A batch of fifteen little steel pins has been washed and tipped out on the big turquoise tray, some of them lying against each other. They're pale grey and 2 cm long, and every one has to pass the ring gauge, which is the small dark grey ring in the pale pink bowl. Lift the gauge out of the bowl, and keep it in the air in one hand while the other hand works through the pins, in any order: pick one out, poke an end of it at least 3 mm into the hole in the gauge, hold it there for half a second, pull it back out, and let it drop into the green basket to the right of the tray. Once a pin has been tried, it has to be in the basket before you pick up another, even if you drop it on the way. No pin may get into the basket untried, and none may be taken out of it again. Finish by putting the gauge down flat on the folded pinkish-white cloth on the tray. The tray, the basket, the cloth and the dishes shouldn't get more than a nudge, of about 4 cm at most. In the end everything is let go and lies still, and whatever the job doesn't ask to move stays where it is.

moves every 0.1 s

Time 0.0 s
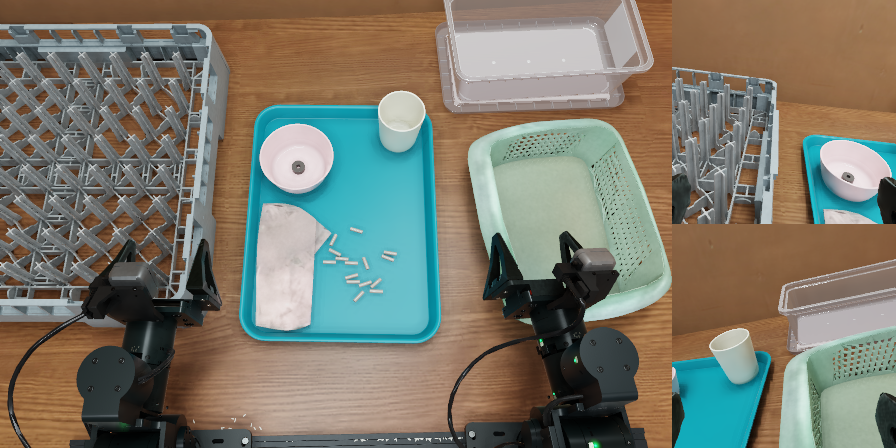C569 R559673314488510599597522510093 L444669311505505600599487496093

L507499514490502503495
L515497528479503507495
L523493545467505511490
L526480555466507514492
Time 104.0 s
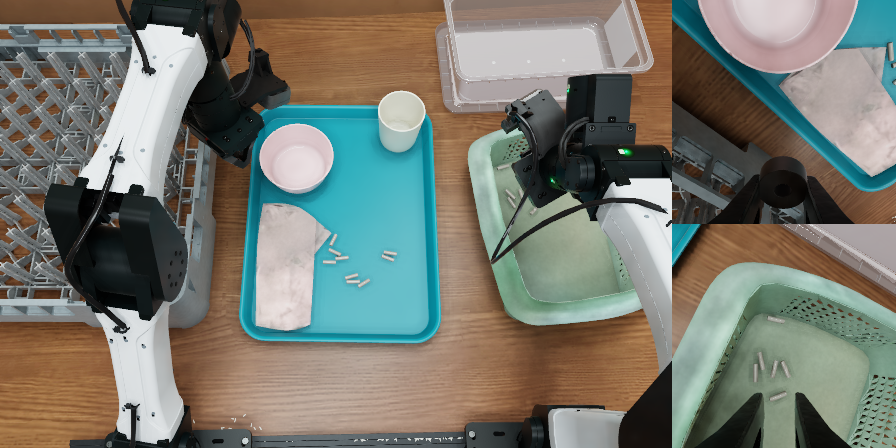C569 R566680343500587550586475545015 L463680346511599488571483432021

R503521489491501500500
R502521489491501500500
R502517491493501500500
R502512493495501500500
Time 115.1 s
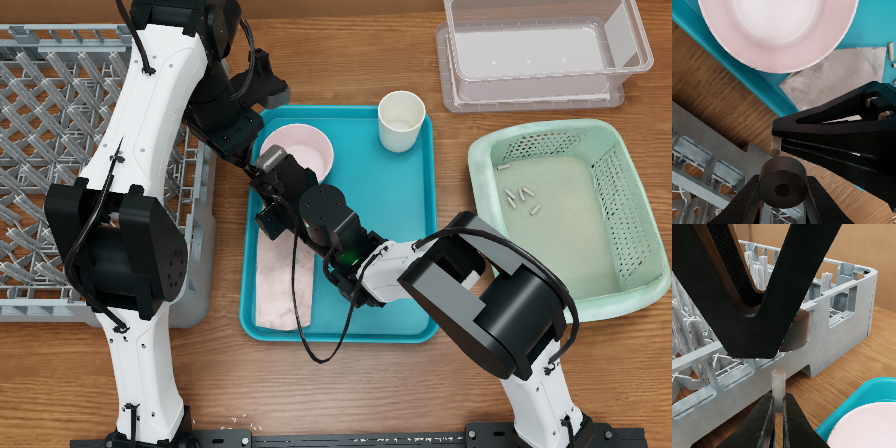C569 R464689346429517568569500572004 L463680346511599488571483432021

R503492499
R503494499499500500496
R502498500
R502499500499500500496
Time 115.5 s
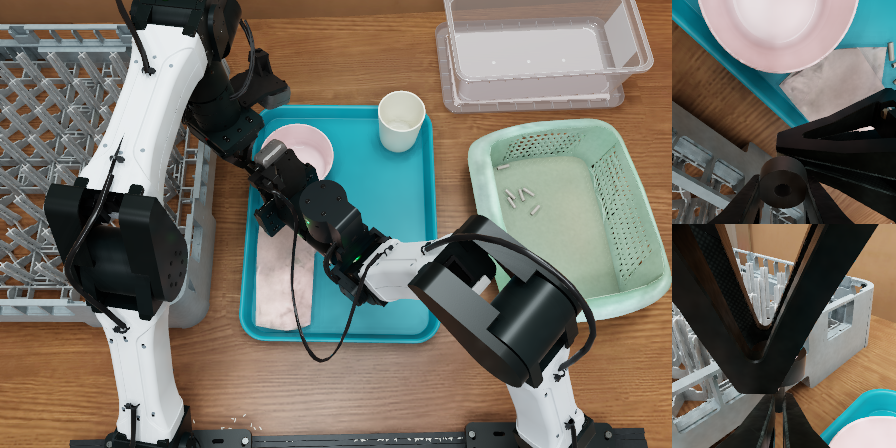C569 R464686346429516568569500572004 L463680346511599488571483432021

R502498500
R501495499500500501496
R499493499501500501496
R500496499
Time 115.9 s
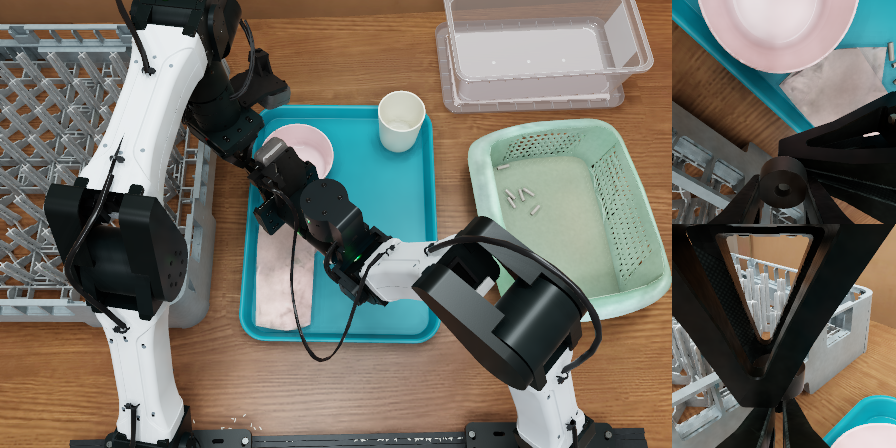C569 R464684346429515568569500572004 L463680346511599488571483432021

hold
hold
hold
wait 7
R500503499499500499496
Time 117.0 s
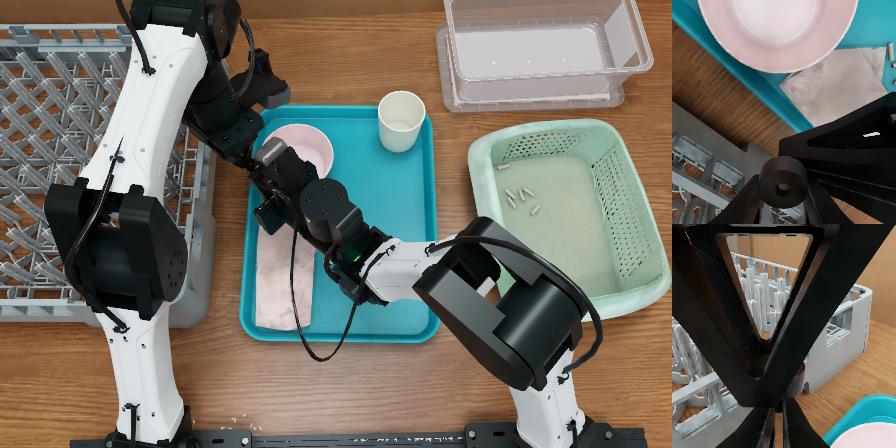C569 R464684346429515568569500572004 L463680346511599488571483432021

R501507499497500498496
R502512499496500497496
R502516498495500496496
R502522497494500494496
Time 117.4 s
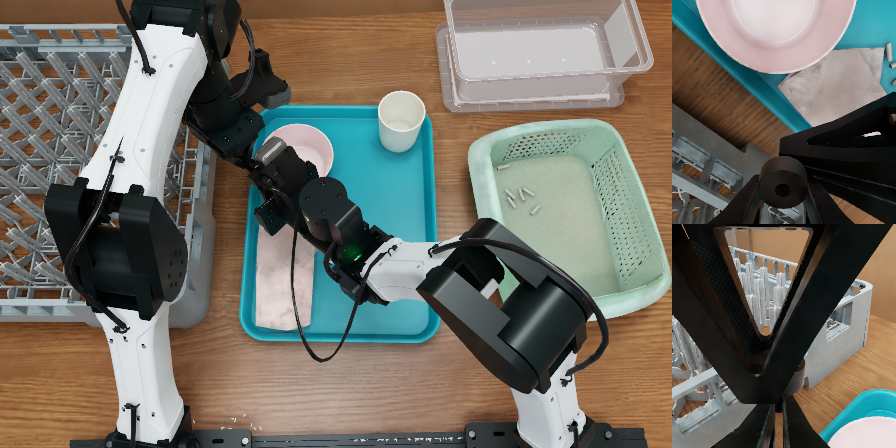C569 R465684346429518568569500572004 L463680345512598487571483432021

R502526497493500493496
R525519498490502492496
R548512498486505490496
R571503498484508490496
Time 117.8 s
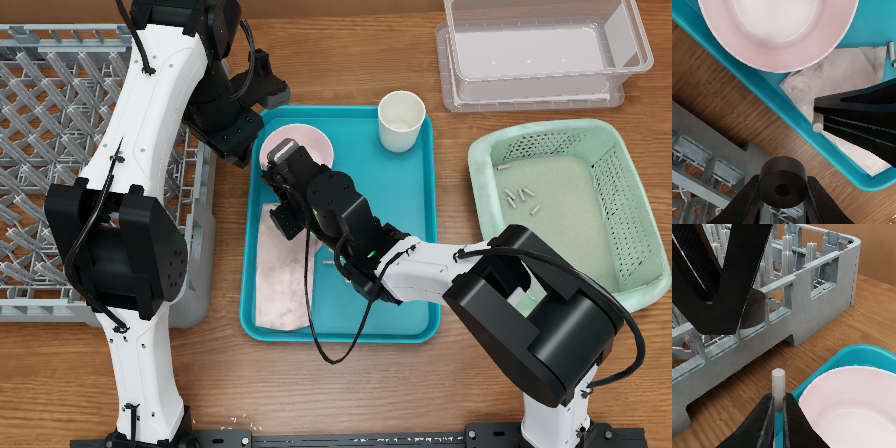C569 R475688345435534568572500569004 L463680346511599487571483432021

R581501499483509490496
R583505496481509489496
R581508495481509488496
R579508494482509488496
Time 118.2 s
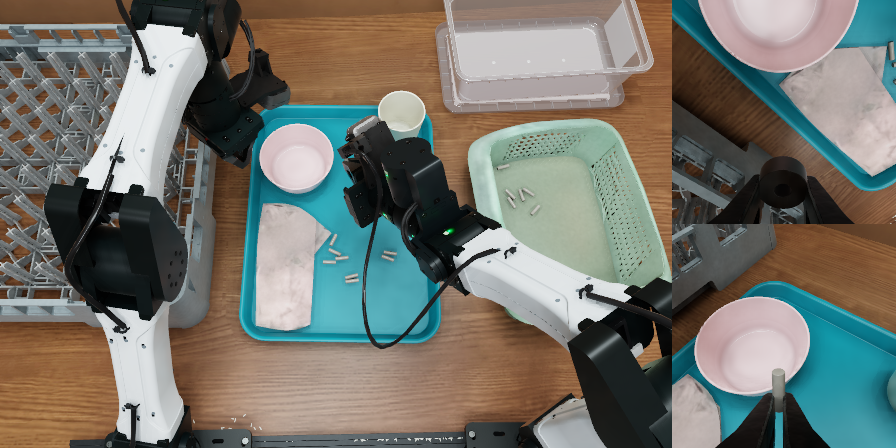C569 R504684345452556568583503556004 L463680346511599487571483432021

R579507494483509488496
R578504496484509487496
R576498500486509487496
R574491504489509487496
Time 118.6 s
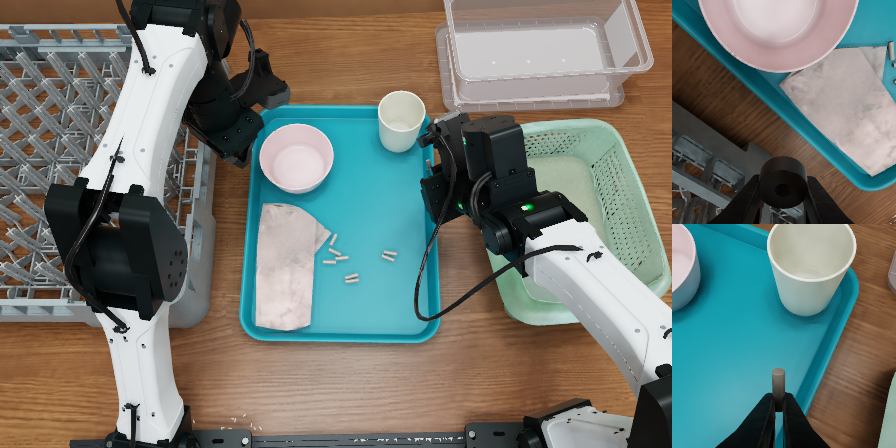C569 R534684342473576560591500541004 L463680346511599487571483432021

R575491504490509487496
R577493504490509486496
R580494504490510484496
R572496504492509485496
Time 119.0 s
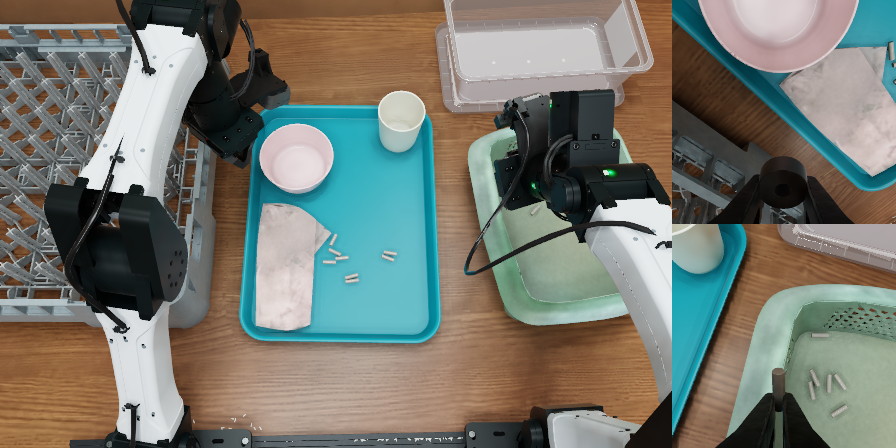C569 R560679342492584554596492527004 L463680346511599488571483432021

R565501504492508485496
R526522499488500490517
R492538494485492494517
R483538494486491497512
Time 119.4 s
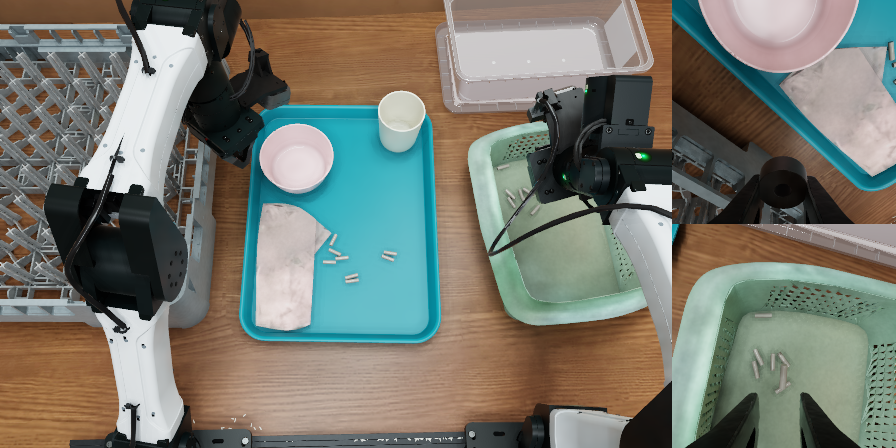C569 R569679342501587550596484525020 L463680346511599488571483432021

R488531495489494498500
R497526495491497499500
R498525495491498499500
R498525495491498499500
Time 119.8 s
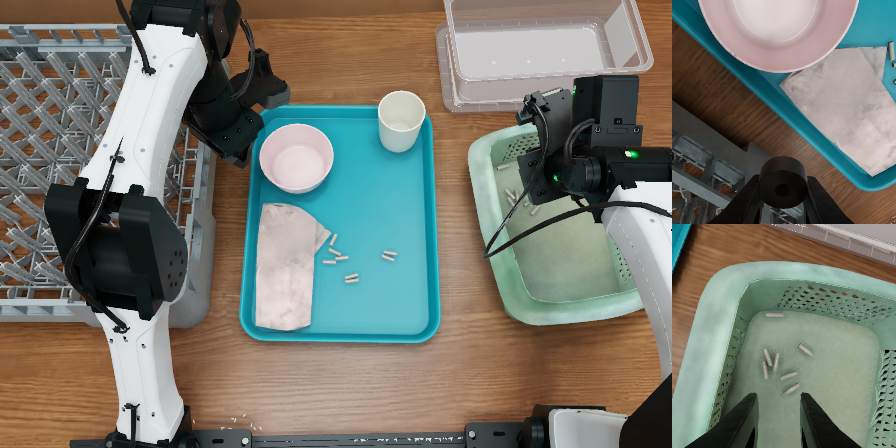C569 R567680342500587549595484528020 L463680346511599488571483432021

R498525495491498499500
R498521495493498499500
R499514495495499499500
R500507497
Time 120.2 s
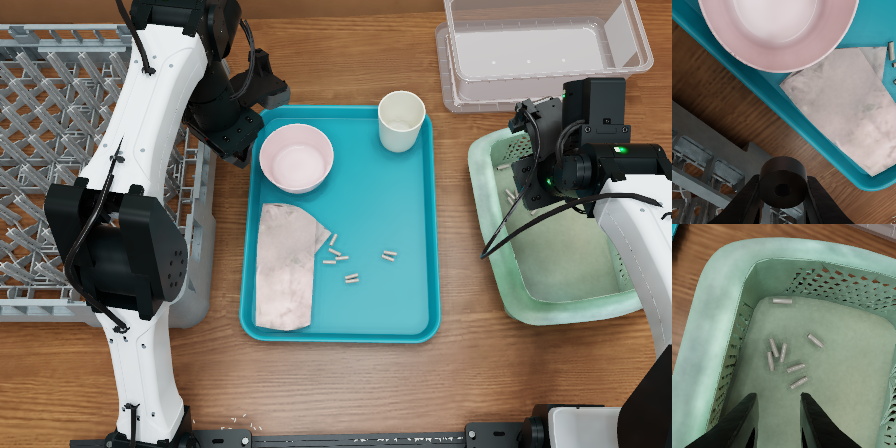C569 R567685341500590543594485530020 L463680346511599488571483432021

R500504498
R500502499
hold
hold
R482502494497491497500
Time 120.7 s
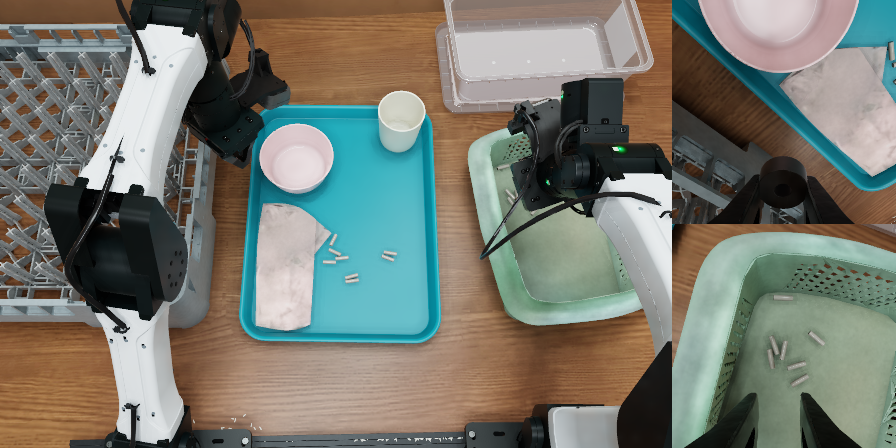C569 R566686340501591542594485531020 L463680346511599488571483432021

R464503489493482493500
R442503484490470488500
R432500484489462486500
R427500489491458487500
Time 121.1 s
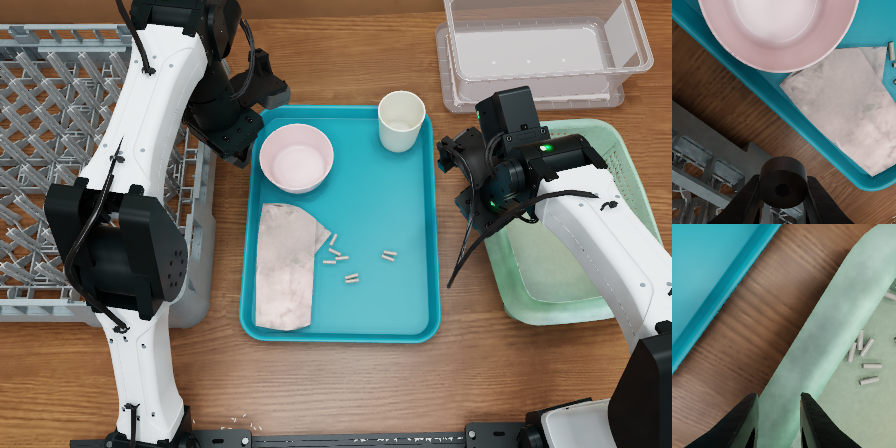C569 R549690331500597526579484559020 L463680346511599488571483432021

R427503491492457489500
R428514490492458491500
R428521490491459494500
R429526488490459496500
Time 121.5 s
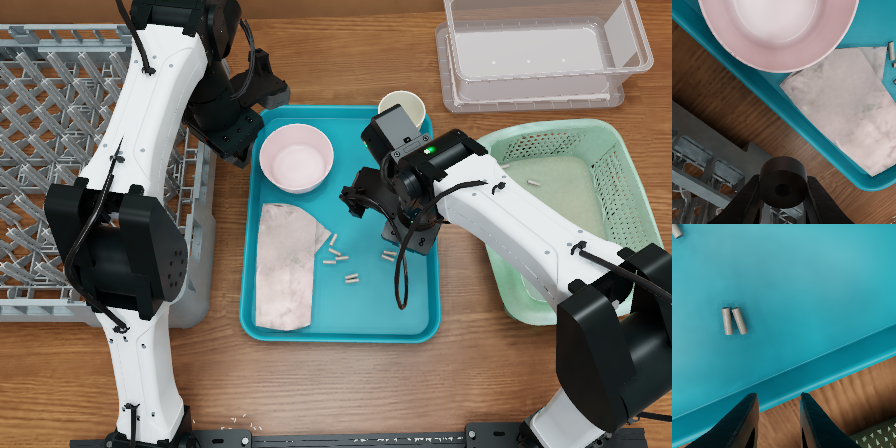C569 R521698325503599511534489593020 L463680346511599488571483432021

R428529487489458499500
R438529490491465501500
R447529492492471504500
R467521498496483505500
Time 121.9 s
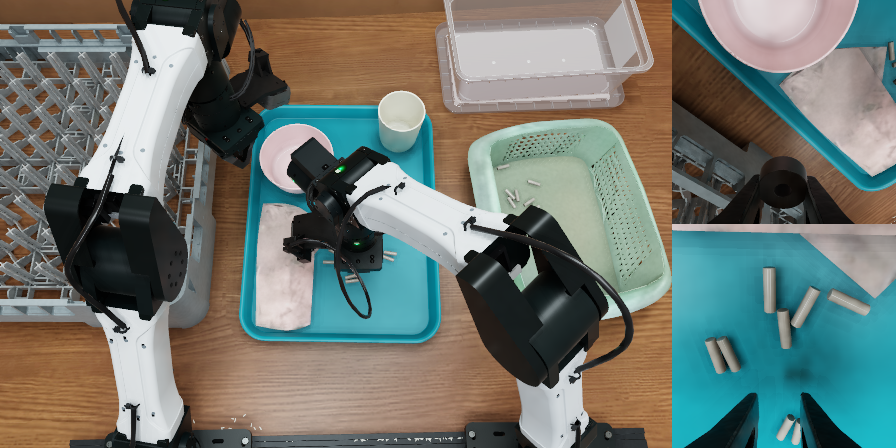C569 R505711319506600500498500600020 L463680346511599488571483432021

R480514503498491506500
R487507506500496506500
R490507505500498505500
R493507503499499504500
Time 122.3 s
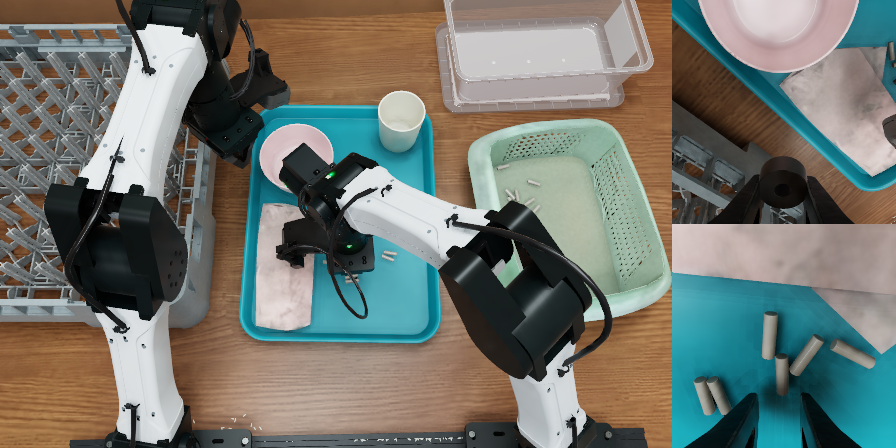C569 R502714320504600501492500600020 L463680346511599488571483432021

R495508501499500503500
R496506500498500503500
R497504499498501502500
R496503499498501502500
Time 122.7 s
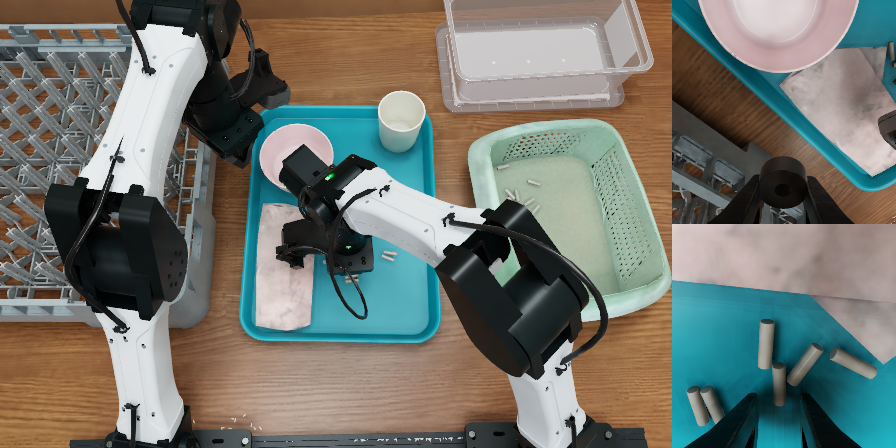C569 R501715320503600501492499600020 L463680346511599488571483432021

R496502500498501503500
R496502500498501503500
R496502500498500503500
R497502500
R497501501
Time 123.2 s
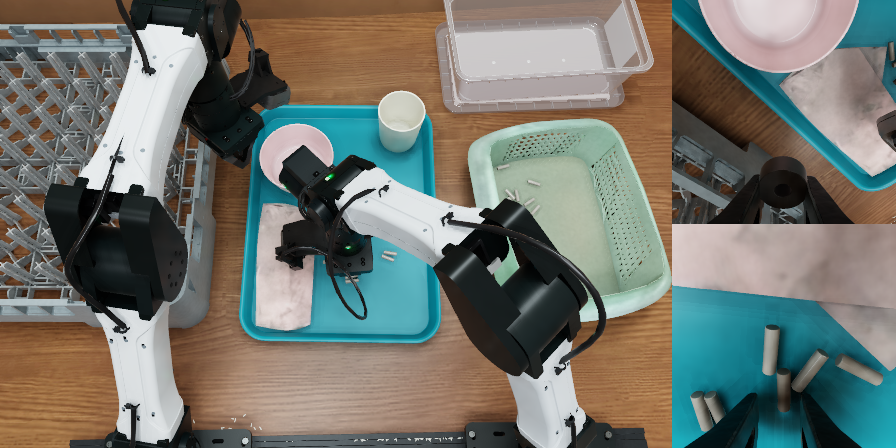C569 R501716320502600500492501600020 L463680346511599488571483432021

R497501500
R497500500
R497501500
R497500500
R498500500
R498500500
R498501500
R498501500
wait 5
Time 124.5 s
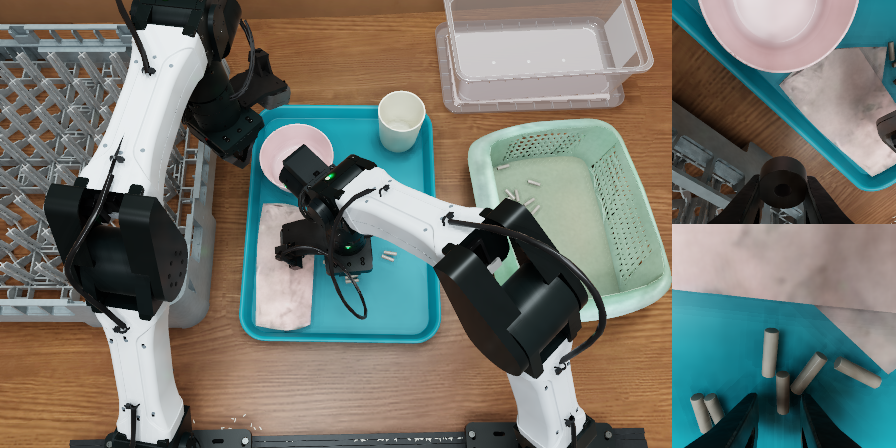C569 R501716320502600499492501600020 L463680346511599488571483432021

R499500500500500500479
R499500500500500500479
R501500499500500499495
hold
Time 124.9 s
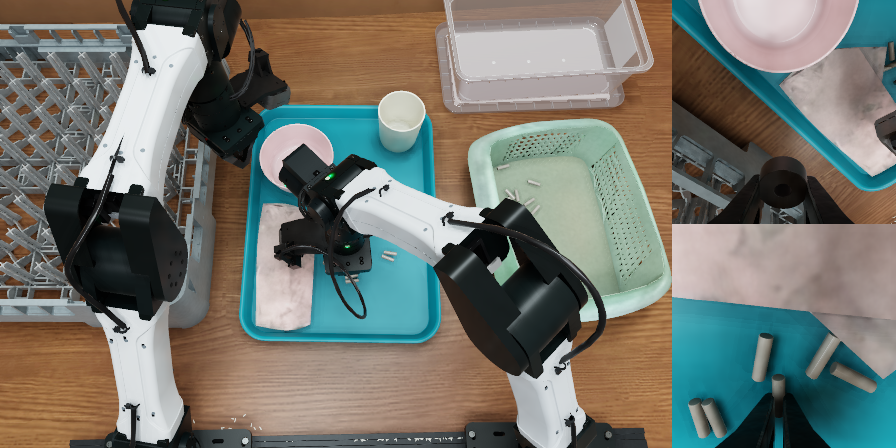C569 R500716320500600500492500600004 L463680346511599488571483432021

hold
R500496501501501500496
R499492502502501501496
R497484504504500503496
R496477506505500504496
R495464507507502506496
R492452509510504509496
R486447515517512519496
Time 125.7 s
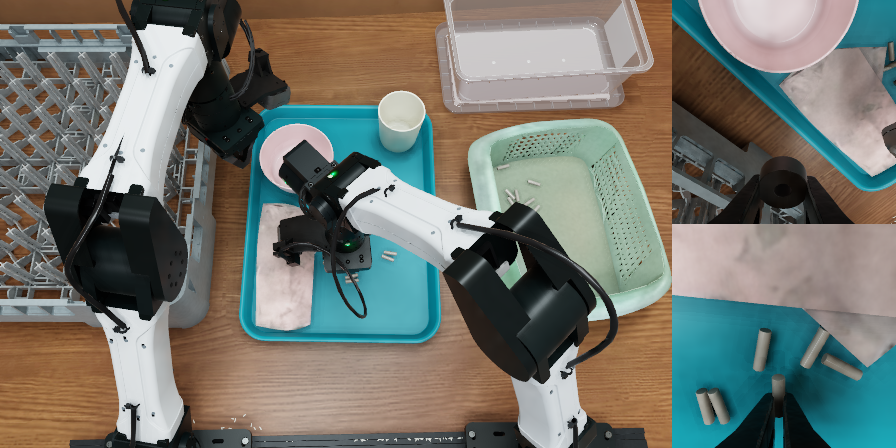C569 R498711321495600504493496600005 L463680346511599488571483432021

R481450520523520527496
R483460518522525532496
R488470513518527533496
R489476511514526535496
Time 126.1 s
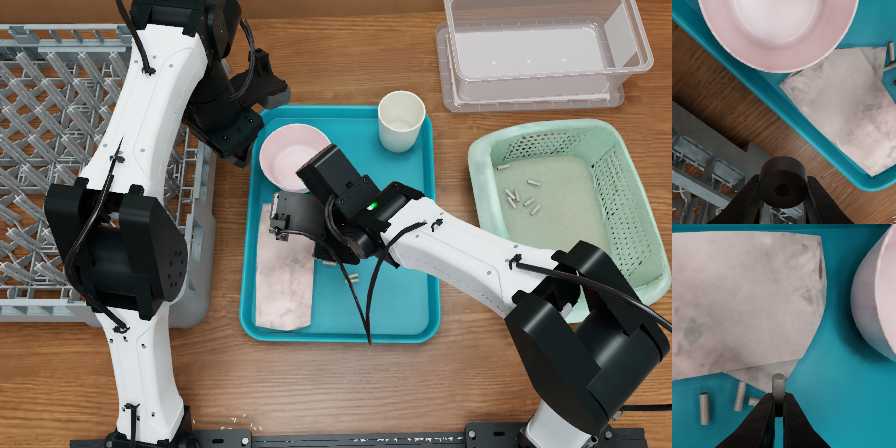C569 R490702328464587534519471594005 L463680346511599488571483432021

R490477511512525537496
R490477511509523540496
R491477511507521541496
R489478512505519542496
